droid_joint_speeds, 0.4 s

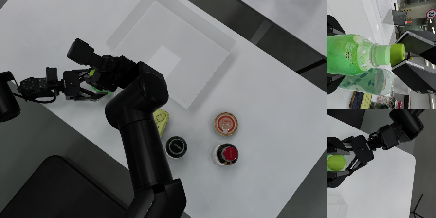R joints -77 -13 98 -65 -43 17 52, 491 104 188, -16 61 -77, 97 25 0, 29. L joints -5 27 -31 -76 22 -9 -21, 495 99 68, 68 -69 -26, -71 -70 0, 61. Camera 409 -205 1027, 14 11 -98, 61 -80 0

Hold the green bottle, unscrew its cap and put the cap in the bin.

[-0.04, -0.02, -0.01, -0.05, -0.02, 0.04, 0.01, 1.00, 0.00, 0.00, 0.00, 0.00, 0.00, 0.00, 0.00, 0.81]
